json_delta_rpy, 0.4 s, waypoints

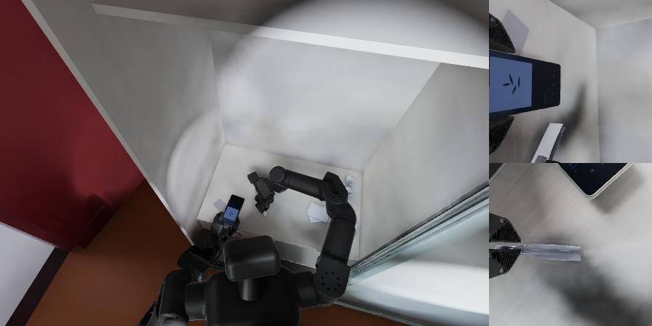R 429 -108 56, 0 0 -100, 40 -92 0, 9. L 410 68 54, 82 -39 -42, -43 -90 0, 78. Camera -87 10 1345, 53 -3 -85, -8 -100 -2

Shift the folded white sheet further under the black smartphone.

{"right": {"position": {"x": 0.4, "y": -0.5, "z": 9.7}, "rotation": {"roll": 0.1, "pitch": -0.1, "yaw": 0.1}, "grip": 0.00}, "left": {"position": {"x": -0.1, "y": 0.1, "z": -0.2}, "grip": 0.35}}
